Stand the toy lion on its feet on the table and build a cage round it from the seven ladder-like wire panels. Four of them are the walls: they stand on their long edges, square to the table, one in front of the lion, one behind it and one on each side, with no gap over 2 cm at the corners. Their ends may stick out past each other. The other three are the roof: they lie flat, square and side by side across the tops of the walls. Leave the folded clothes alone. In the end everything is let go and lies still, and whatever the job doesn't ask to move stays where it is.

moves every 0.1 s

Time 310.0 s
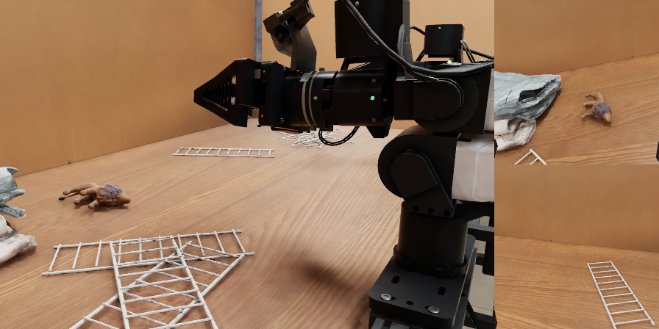C513 R545512485403502523523502597091 L487514392416508553553522582091

R500497506 L497496505500500500466
R501494512500501500500 L495492510501501500466
R501493519499502498500 L489497516501499496485
R500490521498501497500 L484500517501497494500
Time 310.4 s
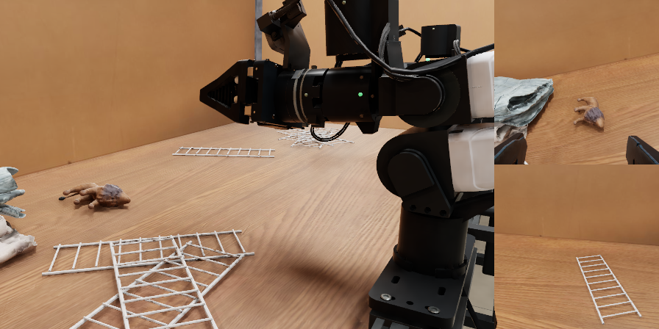C513 R545514491404507528528504596091 L486515397418510556557521580057

R500485526496503493500 L479506519502493487500
R499482528495505491500 L476505518504489484500
R499480528494507489500 L473501520506486482500
R500482529494508487500 L471500520507483482500
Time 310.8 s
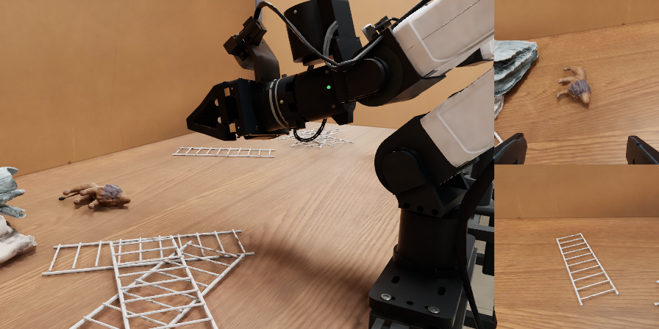C513 R546514501409525533537511592091 L480524404419532550556513582057

R500483532494510486500 L470502520507481483500
R501483535495511486500 L470505521506480484500
R502484535496512486500 L470507520504478485500
R503484536496512486500 L470509522503478486500
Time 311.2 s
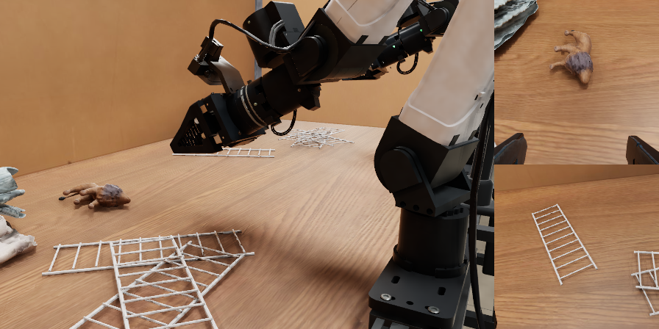C513 R546513509420547536548515586091 L473533412422553534543506590057

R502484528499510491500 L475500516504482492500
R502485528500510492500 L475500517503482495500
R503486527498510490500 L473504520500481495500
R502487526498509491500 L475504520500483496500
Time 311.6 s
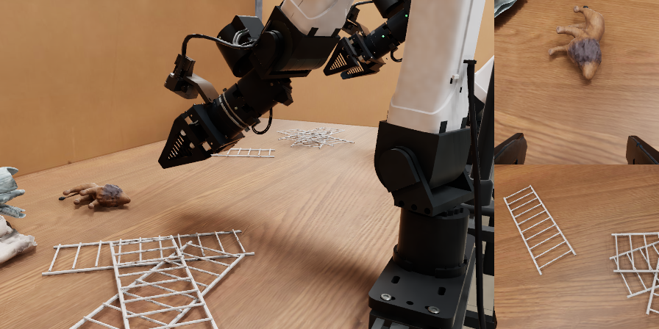C513 R547513516430561539557515581091 L468540417425564519530507595057

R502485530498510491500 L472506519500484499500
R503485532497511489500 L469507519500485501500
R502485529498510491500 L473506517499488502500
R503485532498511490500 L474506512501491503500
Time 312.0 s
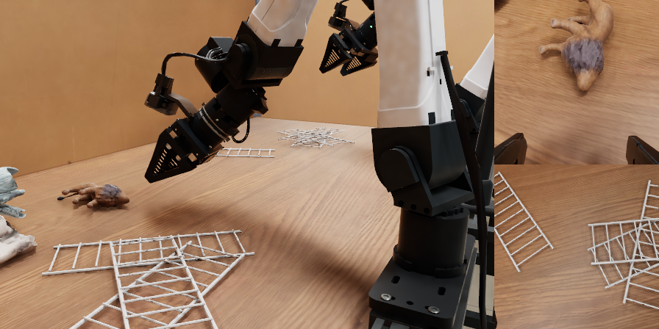C513 R547512522441571539565512575091 L461546422426567508520510598057

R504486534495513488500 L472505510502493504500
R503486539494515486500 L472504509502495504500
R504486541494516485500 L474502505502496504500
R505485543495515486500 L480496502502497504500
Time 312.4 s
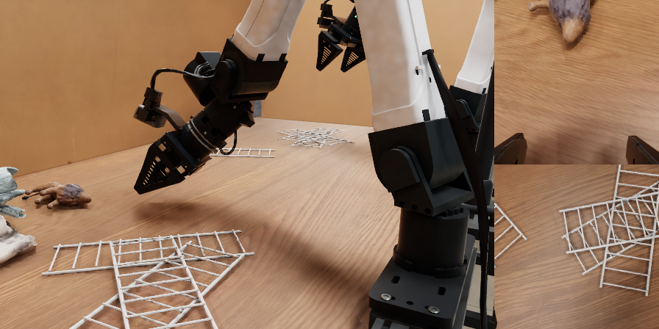C513 R548511532462586534575508565091 L456551424426567506516510598057

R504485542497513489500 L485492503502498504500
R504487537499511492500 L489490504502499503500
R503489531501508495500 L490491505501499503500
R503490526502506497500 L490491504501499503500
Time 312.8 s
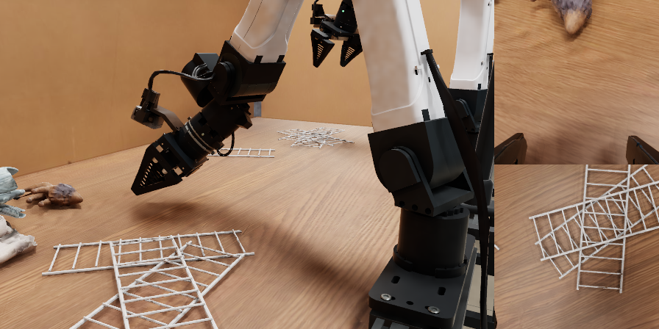C513 R549509541474591533581503558091 L455551424425566506516509598057

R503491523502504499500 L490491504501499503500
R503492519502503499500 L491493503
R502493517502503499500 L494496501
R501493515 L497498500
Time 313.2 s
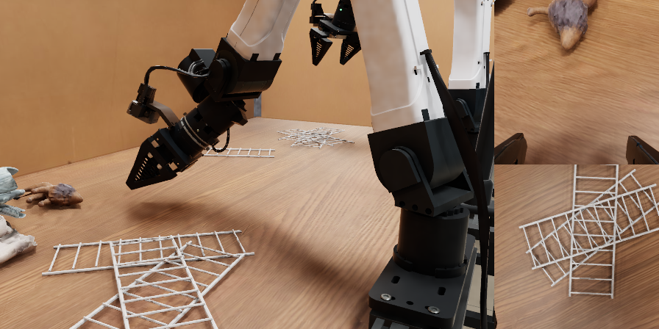C513 R549508546476591533583502556091 L453550425424565506515508598057

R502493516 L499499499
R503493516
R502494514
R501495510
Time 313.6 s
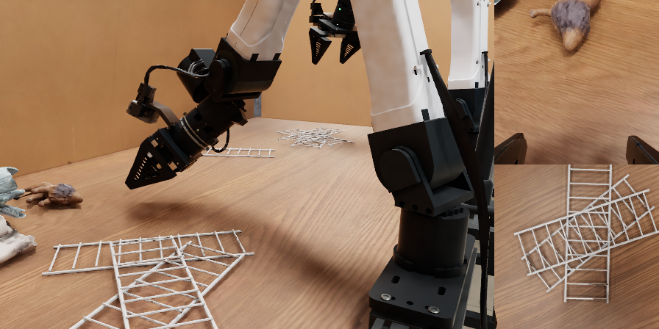C513 R550507548476591534584502555091 L453549425424564505515509599057

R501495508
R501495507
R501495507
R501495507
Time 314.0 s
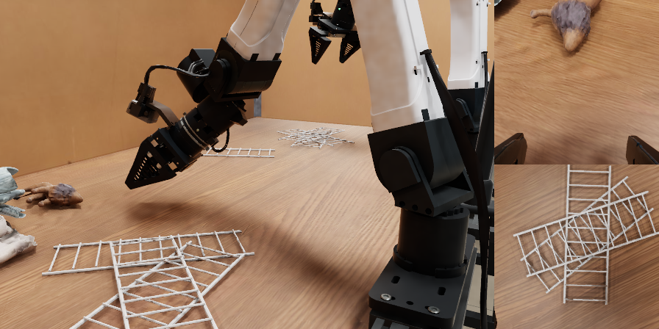C513 R550507549476591534584501555091 L453549425424564505514509599057

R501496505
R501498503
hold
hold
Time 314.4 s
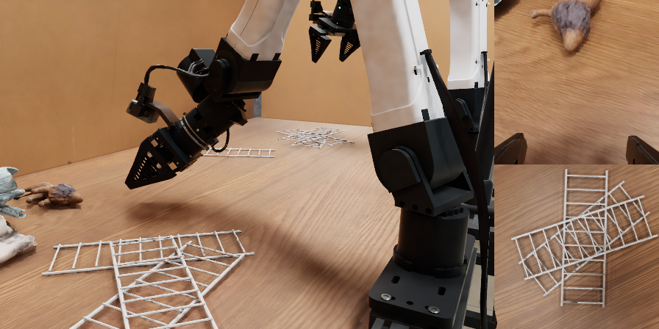C513 R550506550476591535584501555091 L453549425424564505514509599057

hold
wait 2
R495509495498498499460 L495498500
R490519489497497497460 L491497500
R483521491496496496470 L482494500
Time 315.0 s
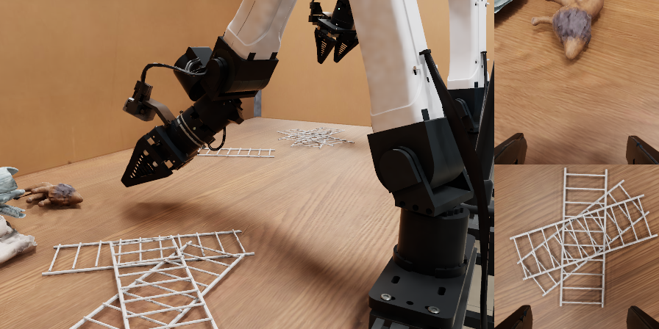C513 R549507550477591534583500556050 L450548425423563505513508599057

R478522493496495496489 L478493500
R473528493492492493495 L471492501500503498500
R471529493490490490500 L468493502500504498500
R470532492488487488500 L469501503499505498500
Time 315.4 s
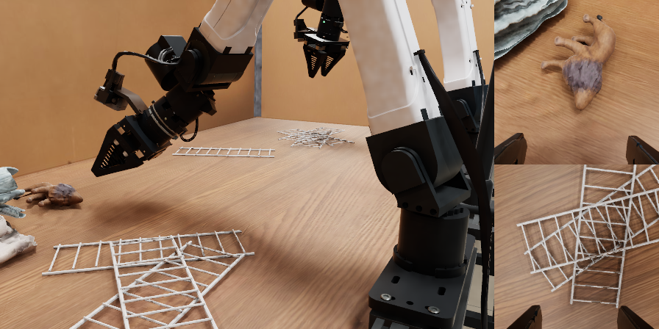C513 R542517548484596522579499562042 L439544424421562504511508599057

R470535492487486487500 L473509505499505497500
R478524495491490492500 L486512505499505497500
R478524496491490492500 L491512505500505497500
R478525494489489491500 L493510506501504498500
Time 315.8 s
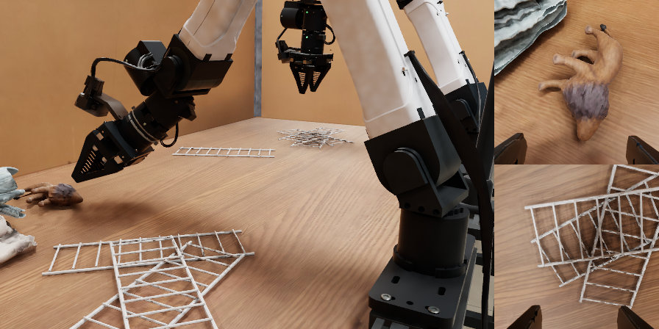C513 R537526548495600507572498569042 L433547425422563504513509599057

R473531494489487491500 L494507506501504498500
R475535492490488491500 L498505504501503498500
R479529492492490494500 L500502504501503498500
R484522493495493497500 L501501505501503499500
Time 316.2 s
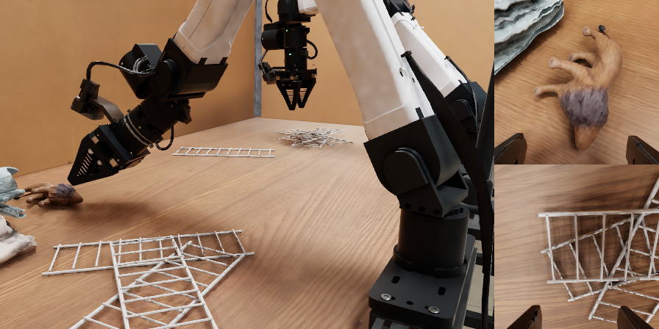C513 R531537548505600496564500576042 L431548425422563505513509599057

R488517494498495499500 L501502504501503498500
R491515493498497500500 L502503504501503498500
R492515492498497500500 L501502503
R493517492498497499500 L501502502
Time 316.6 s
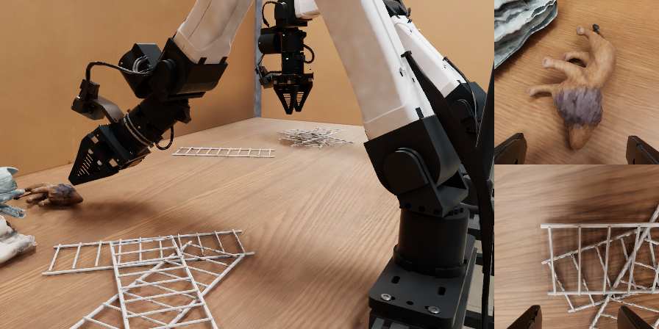C513 R529539548504600497563500578042 L431548426423564507516508598057

R495520490497498498500
R496521488496498498500
R497521488496498498500
R497519489497498498500
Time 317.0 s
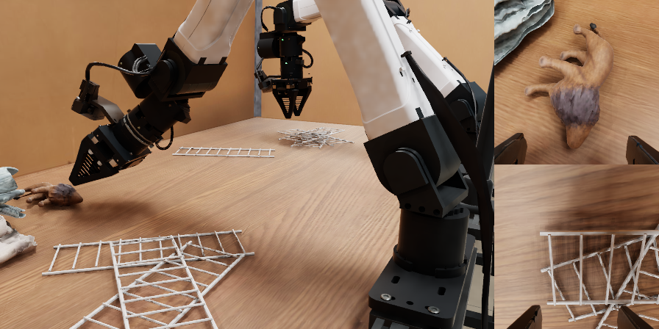C513 R529542549505600497563500578042 L432548426424564508516508598057

R497516489497498498500
R497514489497498498500
R498513489497498498500
R498512489497498498500
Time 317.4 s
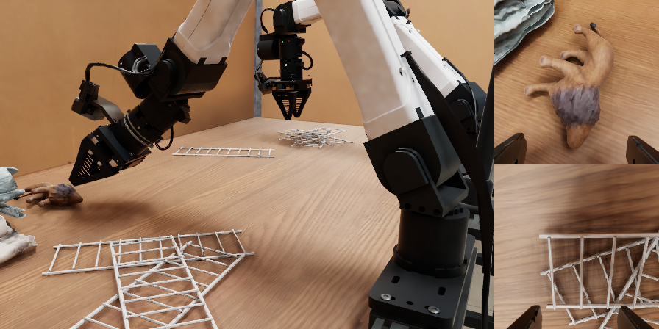C513 R529543548505600497563500578042 L432548426424564508516508598057

R498512489497498498500
R497511489497498498500
R497509491497499499500
R498506495
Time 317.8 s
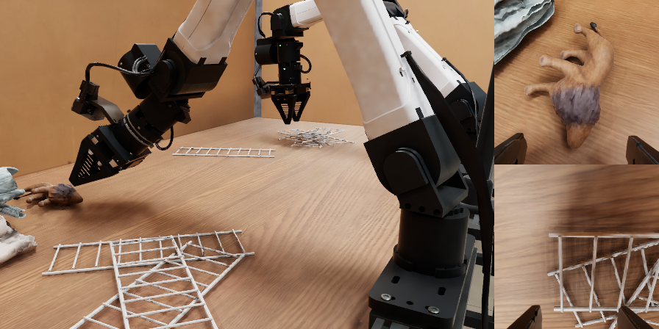C513 R528545546507600495561500579042 L432548426424564508516508598057

R500503498
hold
hold
hold
hold
